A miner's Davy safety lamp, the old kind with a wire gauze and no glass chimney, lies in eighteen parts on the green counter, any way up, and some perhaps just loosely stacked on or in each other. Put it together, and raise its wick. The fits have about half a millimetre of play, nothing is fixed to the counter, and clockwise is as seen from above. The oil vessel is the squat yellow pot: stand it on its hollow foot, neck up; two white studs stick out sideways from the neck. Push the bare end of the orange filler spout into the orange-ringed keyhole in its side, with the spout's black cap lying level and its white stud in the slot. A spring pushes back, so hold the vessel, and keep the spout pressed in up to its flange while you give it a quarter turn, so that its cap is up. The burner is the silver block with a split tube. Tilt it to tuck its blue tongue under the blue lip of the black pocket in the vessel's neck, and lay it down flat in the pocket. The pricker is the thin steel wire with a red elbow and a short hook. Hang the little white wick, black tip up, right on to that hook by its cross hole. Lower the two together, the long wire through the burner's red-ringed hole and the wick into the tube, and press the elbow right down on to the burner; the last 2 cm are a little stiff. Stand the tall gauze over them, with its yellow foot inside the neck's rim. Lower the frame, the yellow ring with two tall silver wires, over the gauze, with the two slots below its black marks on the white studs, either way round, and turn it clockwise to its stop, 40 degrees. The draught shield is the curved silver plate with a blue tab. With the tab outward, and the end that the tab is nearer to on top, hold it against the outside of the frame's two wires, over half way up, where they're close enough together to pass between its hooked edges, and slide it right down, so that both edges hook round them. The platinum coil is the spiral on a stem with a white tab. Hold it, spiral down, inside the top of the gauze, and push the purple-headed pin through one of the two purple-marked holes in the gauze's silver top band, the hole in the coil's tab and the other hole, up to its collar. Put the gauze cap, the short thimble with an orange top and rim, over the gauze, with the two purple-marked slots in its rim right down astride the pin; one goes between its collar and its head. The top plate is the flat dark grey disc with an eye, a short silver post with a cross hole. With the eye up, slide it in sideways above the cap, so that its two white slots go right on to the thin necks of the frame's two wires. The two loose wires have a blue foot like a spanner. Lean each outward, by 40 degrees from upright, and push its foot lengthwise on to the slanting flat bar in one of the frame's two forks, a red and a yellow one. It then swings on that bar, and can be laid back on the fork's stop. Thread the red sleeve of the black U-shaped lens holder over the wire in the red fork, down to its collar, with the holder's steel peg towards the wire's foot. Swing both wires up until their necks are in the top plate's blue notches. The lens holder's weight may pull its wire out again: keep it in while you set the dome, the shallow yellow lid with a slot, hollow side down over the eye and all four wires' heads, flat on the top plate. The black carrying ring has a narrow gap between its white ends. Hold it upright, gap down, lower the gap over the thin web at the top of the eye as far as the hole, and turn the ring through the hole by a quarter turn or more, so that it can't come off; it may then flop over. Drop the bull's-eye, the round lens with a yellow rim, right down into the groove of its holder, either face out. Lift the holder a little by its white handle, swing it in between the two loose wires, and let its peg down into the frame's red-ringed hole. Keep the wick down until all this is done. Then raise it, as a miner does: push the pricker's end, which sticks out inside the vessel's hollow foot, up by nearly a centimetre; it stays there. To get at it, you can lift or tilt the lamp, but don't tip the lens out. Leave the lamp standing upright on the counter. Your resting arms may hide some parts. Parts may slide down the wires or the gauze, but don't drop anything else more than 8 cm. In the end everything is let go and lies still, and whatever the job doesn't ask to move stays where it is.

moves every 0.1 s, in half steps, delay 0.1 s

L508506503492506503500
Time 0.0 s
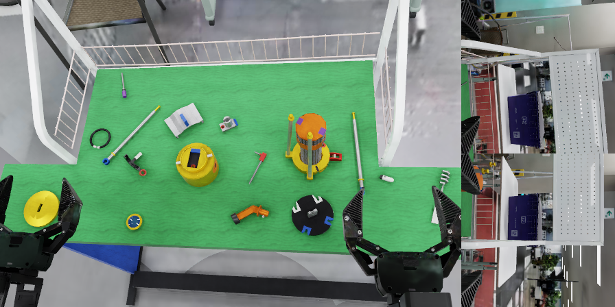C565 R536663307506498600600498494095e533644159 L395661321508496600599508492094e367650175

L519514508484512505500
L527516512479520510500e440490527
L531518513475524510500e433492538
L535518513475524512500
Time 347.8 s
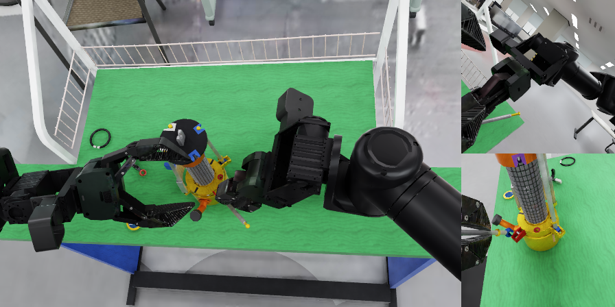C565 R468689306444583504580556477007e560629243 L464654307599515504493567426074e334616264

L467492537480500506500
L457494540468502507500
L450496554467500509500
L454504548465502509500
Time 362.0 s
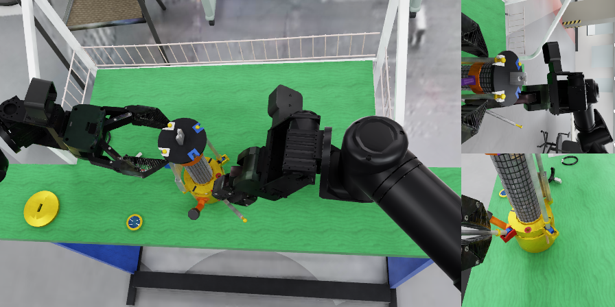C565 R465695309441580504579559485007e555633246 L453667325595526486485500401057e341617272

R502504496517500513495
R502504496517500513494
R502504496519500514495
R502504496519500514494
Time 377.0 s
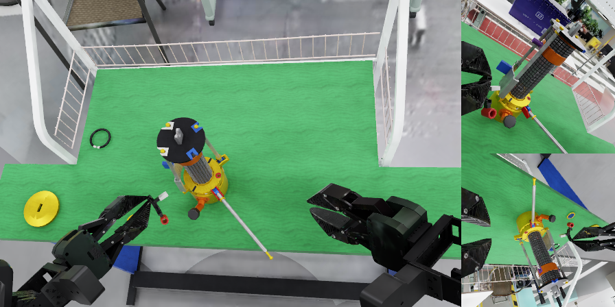C565 R504674299429551548486422562019e578591206 L436686308556540573538565435006e326619249

L556484475508516501494
L568486468506520501494
L547486480506514500494
L543490486506512500494
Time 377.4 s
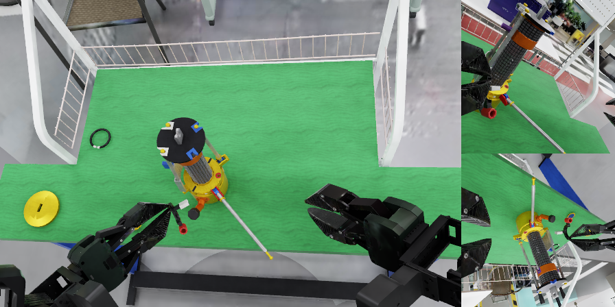C565 R504674299429551548486422561019e578591206 L447683304563536568531569435006e330623253

L559490487508516499494
L571486486508518499494
L544492492504512500494
L546490496504512498494
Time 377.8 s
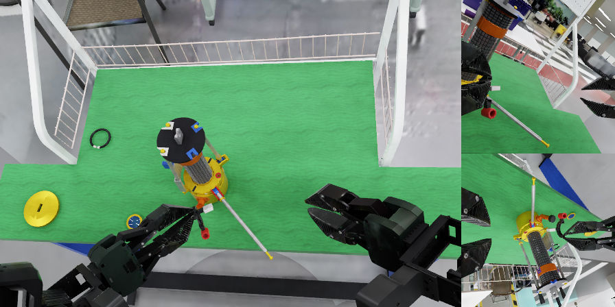C565 R504673299429551548486422561019e578591206 L459680301571533562524572435006e336628259

L560490499506514498494
L572484498508516495494e536530525
L544490500506510498494e523522510
L544494500504508498494
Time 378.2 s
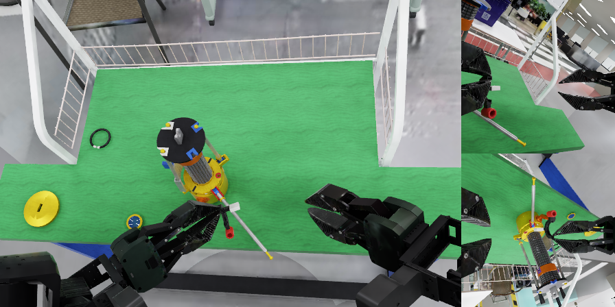C565 R504673299429551548486422561019e578591206 L471678300578529556519574436006e342631264

L560488503506512498494
L567484504506512496494
L545488506504508498494
L537490507504506500494
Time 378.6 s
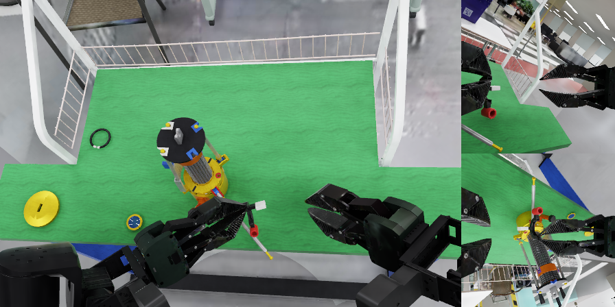C565 R504673299429551548486422561019e578591206 L482675300582526551516576437006e348634268

L537490509504506498494
L535490507502506498494
L525492506
L522492504502502500494
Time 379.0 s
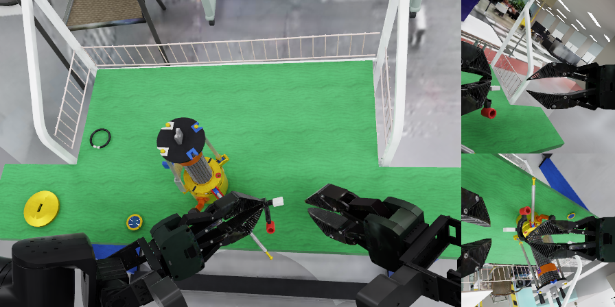C565 R504673299429551548486422561019e578591206 L489673301584524549514576437006e352635271

L518496504
L514496505502502500494e508508499
L514496505e506508500
L514498503500502500494
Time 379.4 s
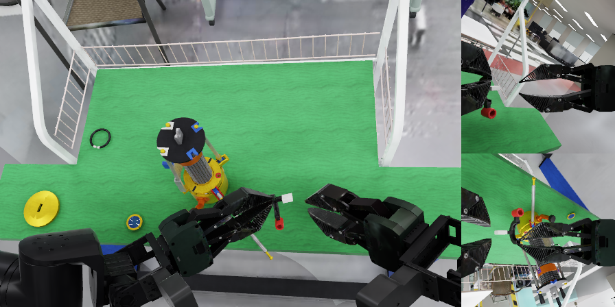C565 R504673299429551548486422561019e578591206 L492672302585524548514577438006e354636272

L514498501502504500494
L508498503
hold
hold
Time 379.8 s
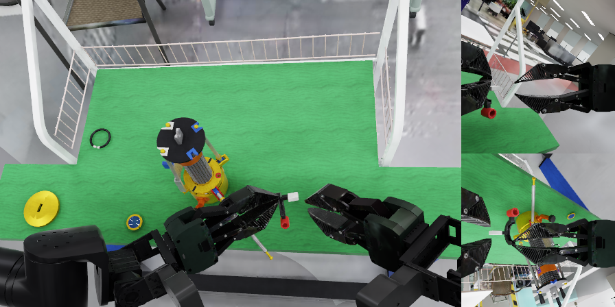C565 R504673299429551548486422561019e578592207 L493672302585523547513577438006e355636272

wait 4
R489508507502500502500
R481514514504498504500
R481514514
R489510511
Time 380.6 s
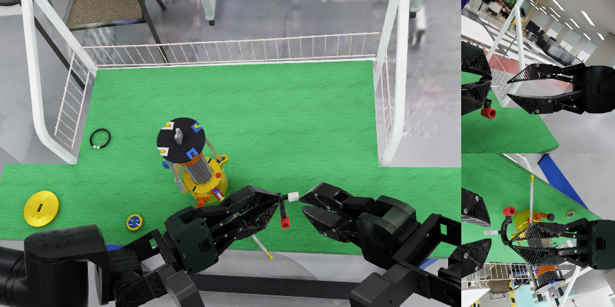C565 R501675301428549549487421560019e578595208 L493672302585523547513577438006e355636273

R491510509
R491508509
R491508509
R491508509
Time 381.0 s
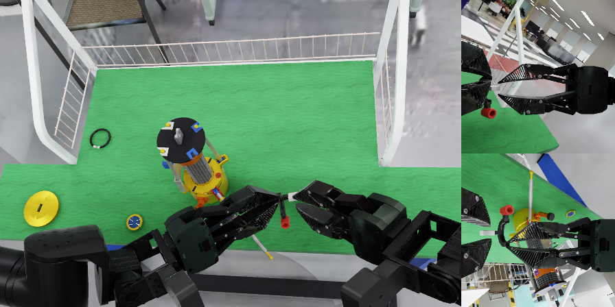C565 R498677303428549549487421560019e578599209 L493672302585523547513577438006e355636273

R491508509
R495504506
R498502504
hold
